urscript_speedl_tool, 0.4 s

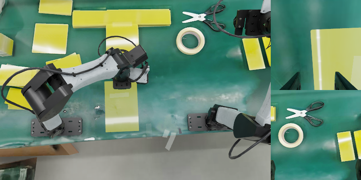R 348 675 336, 0 86 50, 100 0 1, 98. L -48 967 223, 3 100 -1, 2 -1 -100, 42. Camera 993, 0 98 19, 100 0 0

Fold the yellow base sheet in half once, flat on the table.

speedl(in_tool([0.000, 0.000, 0.000, 0.00, 0.00, 0.00]), a=5) # right
rq_move(0) # right
speedl(in_tool([-0.002, 0.001, 0.017, 0.00, 0.00, -0.01]), a=5) # left
rq_move(255) # left
